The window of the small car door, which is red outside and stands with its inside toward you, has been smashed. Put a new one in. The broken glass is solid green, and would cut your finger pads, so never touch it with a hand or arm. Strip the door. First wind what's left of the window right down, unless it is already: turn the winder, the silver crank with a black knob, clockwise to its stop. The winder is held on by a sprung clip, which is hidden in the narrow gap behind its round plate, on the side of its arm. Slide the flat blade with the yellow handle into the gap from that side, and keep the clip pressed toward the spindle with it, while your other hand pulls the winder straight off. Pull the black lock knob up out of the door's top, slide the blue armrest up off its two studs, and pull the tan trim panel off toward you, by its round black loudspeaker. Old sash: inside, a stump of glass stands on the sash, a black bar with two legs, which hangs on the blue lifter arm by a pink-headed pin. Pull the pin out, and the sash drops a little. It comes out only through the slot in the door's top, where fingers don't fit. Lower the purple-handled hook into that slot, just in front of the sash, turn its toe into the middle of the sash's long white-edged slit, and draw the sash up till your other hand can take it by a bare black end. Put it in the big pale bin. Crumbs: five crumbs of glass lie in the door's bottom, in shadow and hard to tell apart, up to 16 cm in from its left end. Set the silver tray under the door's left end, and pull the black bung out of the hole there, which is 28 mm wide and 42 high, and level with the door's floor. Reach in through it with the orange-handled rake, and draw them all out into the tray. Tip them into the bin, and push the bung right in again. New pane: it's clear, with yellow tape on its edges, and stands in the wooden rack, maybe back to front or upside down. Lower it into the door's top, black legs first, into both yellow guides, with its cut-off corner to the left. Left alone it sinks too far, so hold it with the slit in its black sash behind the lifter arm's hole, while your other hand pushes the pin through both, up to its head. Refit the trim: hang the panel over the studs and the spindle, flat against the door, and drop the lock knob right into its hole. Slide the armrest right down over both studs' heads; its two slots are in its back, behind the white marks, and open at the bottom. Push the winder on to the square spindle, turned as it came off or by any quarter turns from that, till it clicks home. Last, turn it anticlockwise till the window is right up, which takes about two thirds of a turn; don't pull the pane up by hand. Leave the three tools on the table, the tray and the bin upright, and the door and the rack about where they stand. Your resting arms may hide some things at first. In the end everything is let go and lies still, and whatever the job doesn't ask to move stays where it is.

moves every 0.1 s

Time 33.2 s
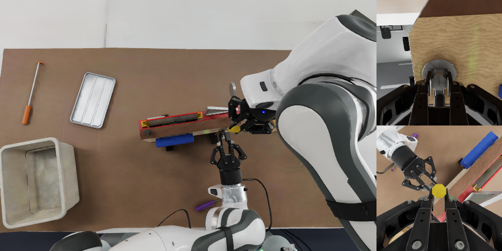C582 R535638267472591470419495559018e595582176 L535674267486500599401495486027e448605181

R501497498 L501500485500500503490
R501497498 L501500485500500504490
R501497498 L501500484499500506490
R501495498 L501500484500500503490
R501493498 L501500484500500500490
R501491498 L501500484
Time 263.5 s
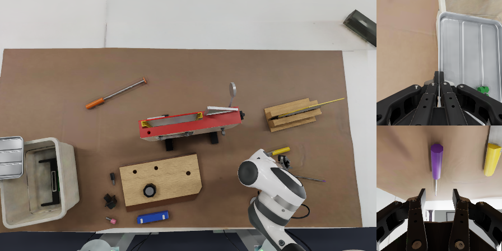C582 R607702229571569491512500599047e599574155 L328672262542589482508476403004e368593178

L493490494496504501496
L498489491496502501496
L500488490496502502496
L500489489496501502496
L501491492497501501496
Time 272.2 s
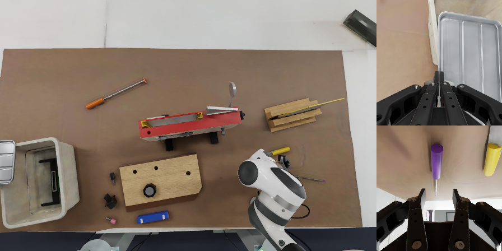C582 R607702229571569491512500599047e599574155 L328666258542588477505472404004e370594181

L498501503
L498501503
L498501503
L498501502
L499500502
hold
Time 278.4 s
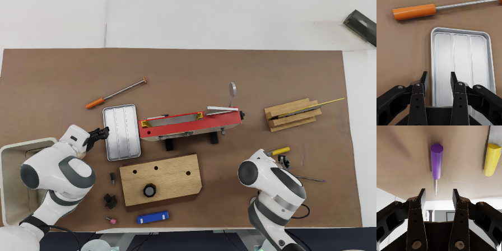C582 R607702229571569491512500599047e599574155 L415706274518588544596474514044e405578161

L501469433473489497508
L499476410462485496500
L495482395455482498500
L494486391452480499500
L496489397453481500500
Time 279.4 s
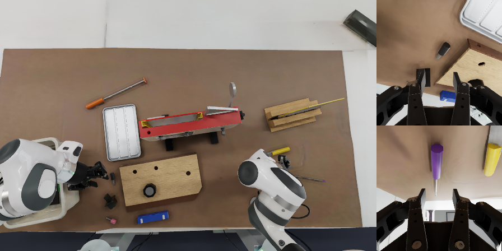C582 R607702229571569491512500599047e599574155 L420696222530590467582494557048e407574141

L493501486492496504500
L492501489493497504500
L492500490494498504500
L492500490494498504500
L493500493496498504500
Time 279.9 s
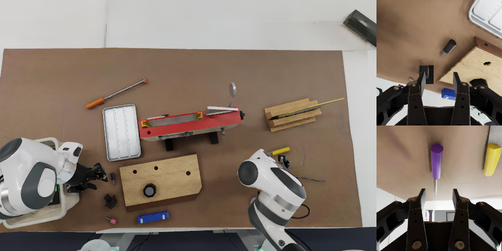C582 R607702229571569491512500599047e599574155 L419696219529588463581498559048e407574141

L496500496497499503500
L498500497
hold
hold
hold
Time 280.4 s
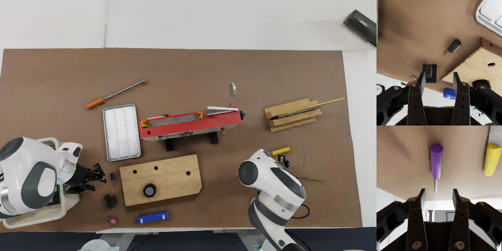C582 R607702229571569491512500599047e599574155 L418696218527588461580501560048e407574142

hold
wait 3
L502504492
L503509483501500499500
L504514474
L506517467
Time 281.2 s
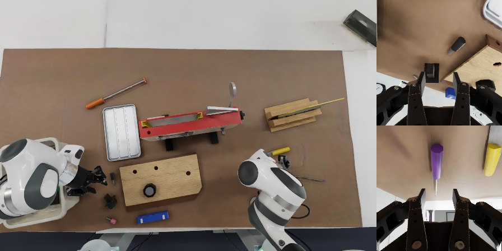C582 R607702229571569491512500599047e599574155 L418698215527587459580503559048e407574141

L507517465503499498500
L509517465505500498500
L509516472506500497500
L508515479507500497500
L507516487507500497500
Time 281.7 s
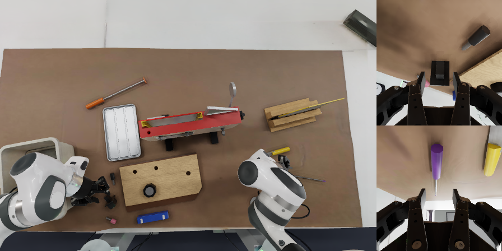C582 R607702229571569491512500599047e599574155 L419705205527587458580504560048e409574138

L506517492506500497500
L506516496505500497500
L507514497505500497500
L507514499505500497500
L508514499504500496500
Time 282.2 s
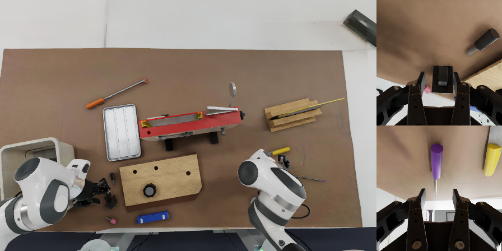C582 R607702229571569491512500599047e599574155 L419708204526588459580504560048e409574138

L508512499504500496500
L508510500503500496500
L508508500503500496500
L508506500504500496500
L508505501504500496500
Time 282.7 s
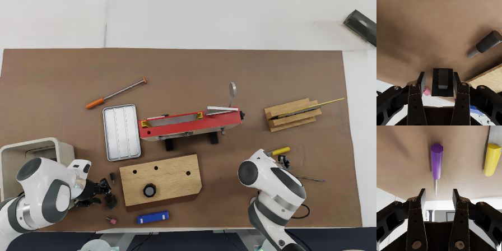C582 R607702229571569491512500599047e599574155 L419710204527588460580504560048e409574139

L508505501504500496500
L505504499503500497460
L503503498502500498460
L500501499501500499460
L499499500501500500470
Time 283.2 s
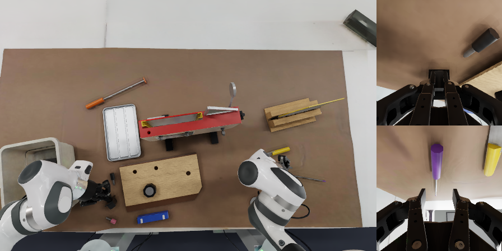C582 R607702229571569491512500599047e599574155 L421712203529588462580500560015e409574139

L499498500501500500485
L499498500500500500485
L499498500500500500485
L499498500
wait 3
L500490500
L500481500
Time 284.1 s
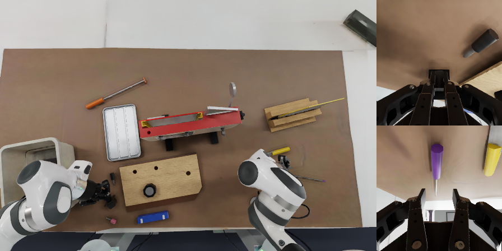C582 R607702229571569491512500599047e599574155 L421711204529588462580499560015e409574138

L500470499
L500461499
L500460499
L499463499
L499475499
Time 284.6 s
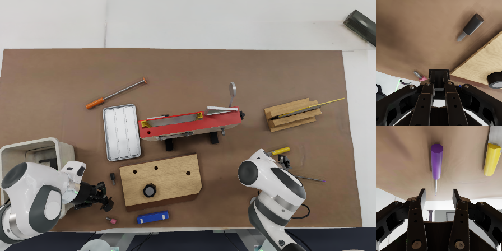C582 R607702229571569491512500599047e599574155 L421700204530588463581497559015e411575129

L498486498498499503490
L498493498498499503490
L498497498497499503490
L498497498497499502490
L497497498497499502490
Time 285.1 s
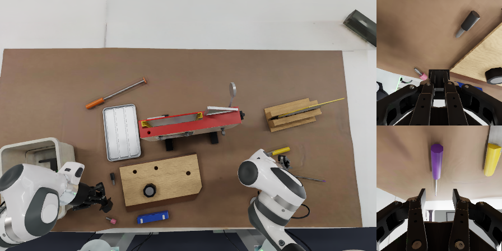C582 R607702229571569491512500599047e599574155 L422698204530588464581496559015e411575126

L497498498497499502490
L497498500498499502490
L498498501
hold
hold
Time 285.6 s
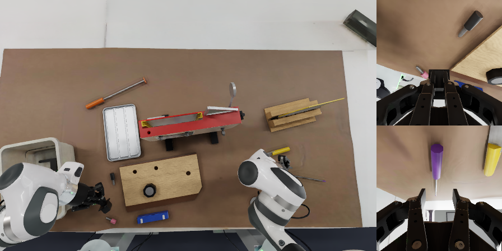C582 R607702229571569491512500599047e599574155 L421697203529588463580499560015e411575127

hold
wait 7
L505501514498493498490
L510501527498486496490
L520500552497474493490
L529501572497465489490
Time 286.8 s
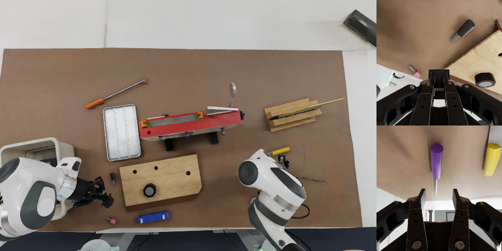C582 R607702229571569491512500599047e599574155 L422696208533587464573500568015e410574130

L533502587496458487490
L534503595495455485490
L533503598495453485490
L533502599495452485490
L530500591495456486490
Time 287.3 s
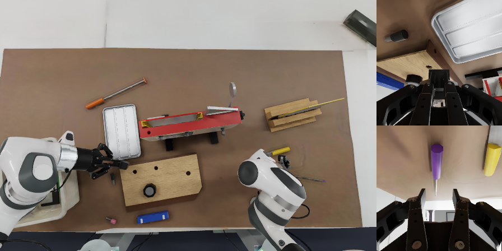C582 R607702229571569491512500599047e599574155 L434697239561578486526496597015e403575151

L528499582496460488490
L527500563498470491490
L527502548499478494490
L527505532500485496490
L527507524501490498490
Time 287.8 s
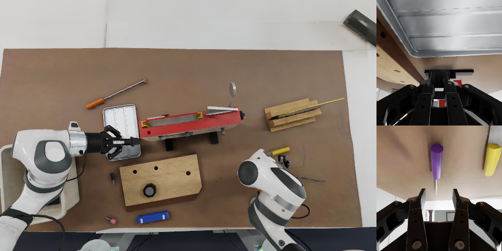C582 R607702229571569491512500599047e599574155 L445700261570571506490501599015e401578164

L519504517502493498490
L511500513502495499490
L503497511503495499490
L500495511503495499490
L500494510503495499490
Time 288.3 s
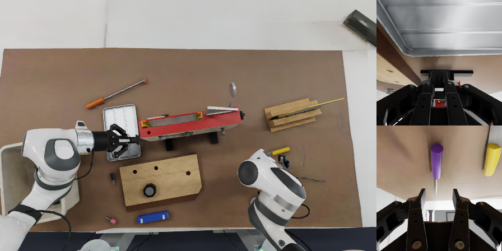C582 R607702229571569491512500599047e599574155 L448702263571570507488502599015e401579167

L500494509503496499490
L500495507503497500490
L500496504
L499497501
L498497499
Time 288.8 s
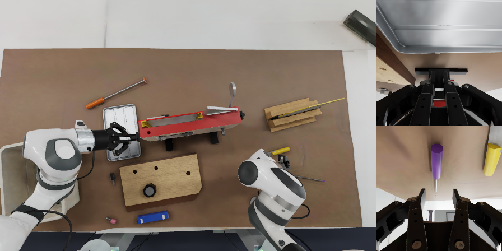C582 R607702229571569491512500599047e599574155 L449701265570570511484500599015e402579167

L498498498
L498498498
L499498497
L500499497
L500500496
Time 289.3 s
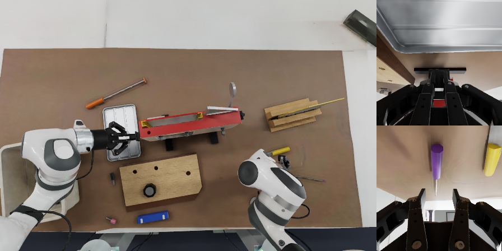C582 R607702229571569491512500599047e599574155 L448700266570570512484499599015e402579166

L500500496
L500501496
L500500497
hold
hold
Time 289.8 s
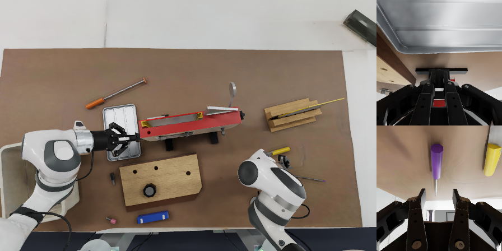C582 R607702229571569491512500599047e599574155 L448700265570570512484499599015e402579165

hold
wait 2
R501488508498500507492 L504500501
R502477516497499515492 L508501502499499499490
R505459532495497528493 L512501503
R508444544494496538500 L514502505498498500490
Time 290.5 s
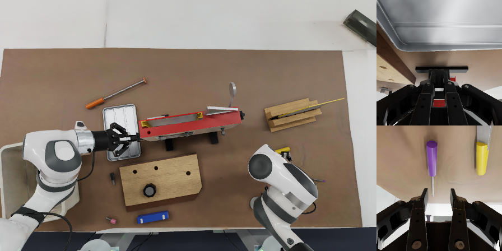C582 R606698232564576489511505599039e602573152 L449700265571570512484499599015e402579165

R512438555494495544500 L511503505
R513438562496494546500 L507503506
R511450559498494539500 L504504506498497501490
R509463554499494532500 L502504507498497501490
R506473550499495526500 L502504507498497501490
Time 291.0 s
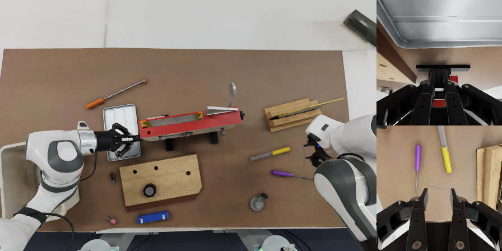C582 R610673252510599487496513599040e612573147 L452700264571569512484499599015e402579165

R505477550497495525500 L502504506498497501490
R509472561497494530500 L504503506
R513465572498493535500 L506503505
R519465583500492537500 L506503505
R521470589501491537500 L506502505
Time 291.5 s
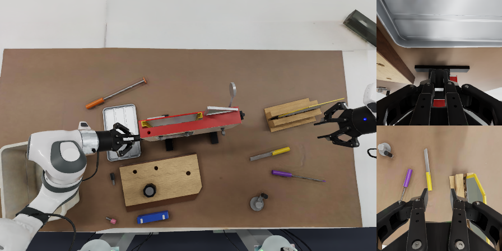C582 R611656271461591488484506599040e609577163 L453700265570570512482500598015e403579165

R519487581501492530500 L506502506
R517504572501492523500 L506502506
R511516550499493512500 L507502506
R505516530498495505500 L507502506
R500511516498497501500 L506503505
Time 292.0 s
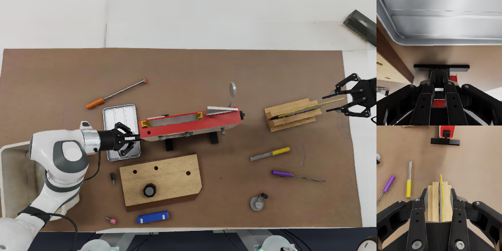C582 R615655290440579487477499597040e609591190 L454700265570570513482500598015e403579166

R498504508 L505503504
R499502504 L504503504
R500504502 L504502504
R501506502 L504502503
R501507503 L503502503
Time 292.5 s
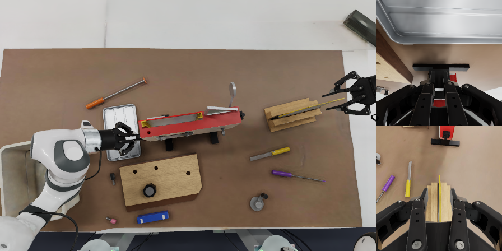C582 R615654291440579486476499597040e609592192 L455700266570570513482500598015e403579166

R501506503 L502502502
R501504503 L501502501
R500502502
hold
R499498500
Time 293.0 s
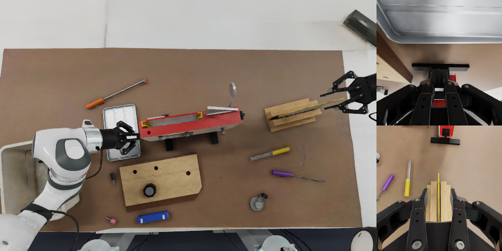C582 R615656292440578485476500597040e610594194 L456700266570570512482501598015e403580167

R499498499
R500498499
R500499498
R500499498
R499499498
R499499498
R499499498
R498505498 L501501500
R498512498 L503501500
R498518498 L505501501
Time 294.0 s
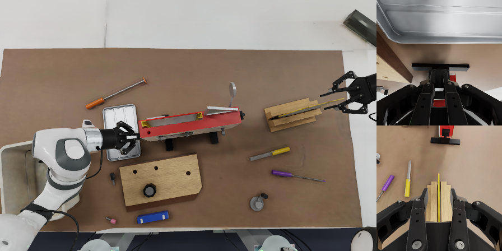C582 R615657292440578485476501597040e610594194 L456700266570570512482501598015e403580167

R498522499 L507501501
R499524500 L510501501
R500524501 L512501502
R501524501 L513501502
R501525501502498499500 L513501502
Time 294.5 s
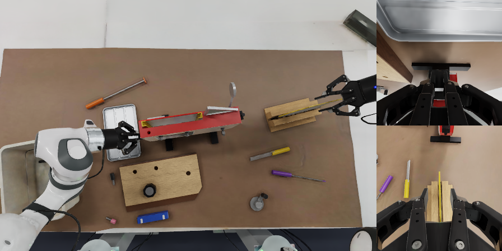C582 R614662291438577484478502597040e609594194 L457700266570570512482501598015e403580168

R502523502502498498500 L511500502
R502522502503498498500 L508500502
R502520503503498498500 L506500502
R502519502503498498500 L504500501
R502516502502498498500 L504500501
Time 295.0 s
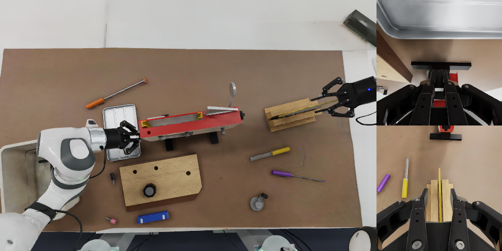C582 R614667291438577484478502597040e609594194 L459700267570570512482501598015e404580168

R502513502502497498500 L504500501
R503511502503497498500 L503500501
R503510503503498498500 L503500501
R503509503503498498500 L503500501
R503509502502498498500 L503500501
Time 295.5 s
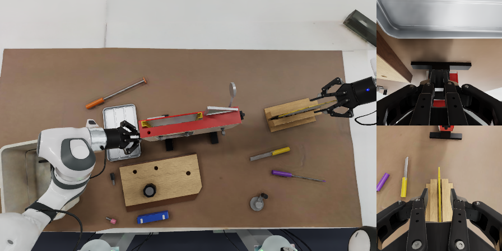C582 R614668292438577485477501597040e609594194 L459700267570570512482501598015e404580168

R502508501502498498460 L503500501
R501507501501498498460 L503500501
R501504500500499498461 L503500501
R501502499500499499478 L503500501
R502500499500500499495 L503500501
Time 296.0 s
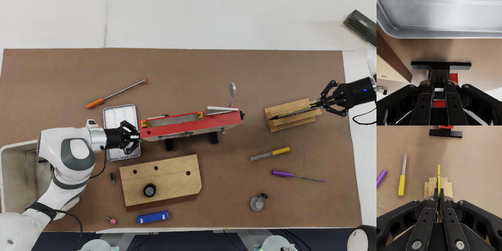C582 R614670292439578485476500597004e609595195 L459700267570570512482501598015e404580168

R502500498500500499495 L503500501
R502500498500500499495 L503500501
R502500498 L503500501
R502500498 L503500501
R502500498 L503500501
R502500498 L503500501
R502493499 L503500501
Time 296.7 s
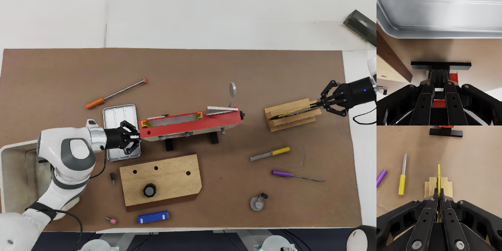C582 R614670292440579485475500597004e608594195 L459700267570570512482501598015e404580168

R502486499 L503500501
R500479499 L503500501
R499472500 L503500501
R497466500 L503500501
R496462499 L503500501
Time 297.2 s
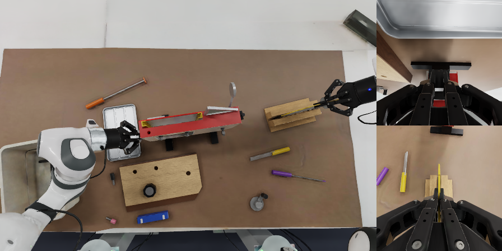C582 R616667292442580486475499597004e609594194 L459700267570570512482501598015e404580168

R495461499498501502495 L503500501
R495461499498501503495 L503500501
R495457499498501503495 L503500501
R496453499498501503495 L503500501
R496450499498502503495 L503500501
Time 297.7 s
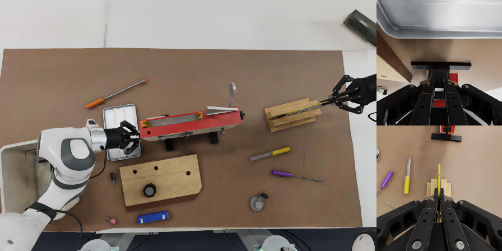C582 R616656292442580485474499597004e609593193 L459700267570570512482501598015e404580168

R496448499498502503495 L503500501
R495459499498501503495 L503500501
R495470500498501503495 L503500501
R494481500498501503495 L503500501
R493486500498501503495 L503500501
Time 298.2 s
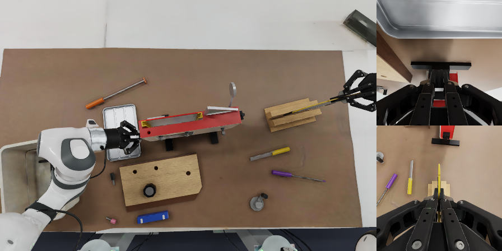C582 R616648292442580486475499597004e611592192 L459700267570570512482501598015e404580168

R493488500498501503495 L503500501
R493488500498501503495 L503500501
R495489500498501503495 L503500501
R497491501 L503500501
R498495502 L503500501
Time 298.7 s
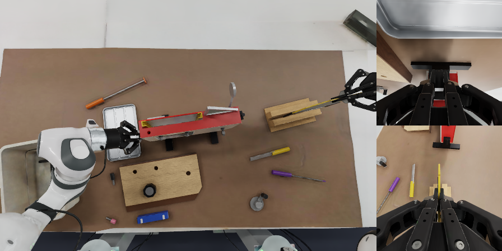C582 R615645291441579484475501597004e612593192 L459700267570570512482501598015e404580168

R498498503 L503500501
R498501503 L503500501
R498502502 L503500501
R499503502 L503500501
R500502501 L503500501
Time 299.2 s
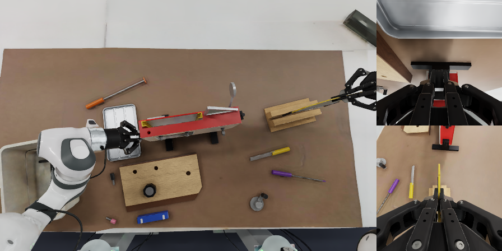C582 R615645292440578485476500597004e612593193 L459700267570570512482501598015e404580168

L503500501
L503500501
L503500501
L503500501
L503500501
L503500501
L503500501
R493492493 L502500500
R485484487 L500501500
R472471476 L500501500500500500533
R461461467501501500495 L500501500500500500533
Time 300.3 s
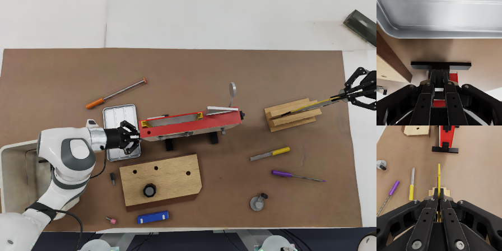C582 R611641291440578485476500597004e611591190 L459701267570570512482501598020e404580168

R452456459 L500501500500500500533
R449457455 L499500500500500500523
R446463457501502499495 L498498501500500500509
R443470461 L497497501
R439477467 L488489499
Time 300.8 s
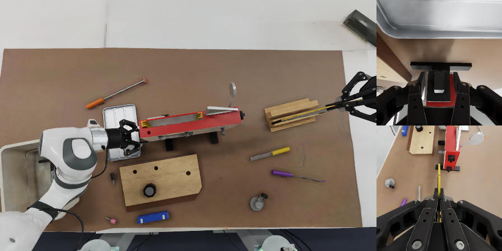C582 R593623280439578486477500597004e607581175 L460701267570570512482501598048e404580168

R436482472501502498495 L479483497
R434485476 L471474490500505500490
R434486479 L466467481500510500490
R435486479 L469463463500524501490
R436486480501501498495 L473463449500536501500
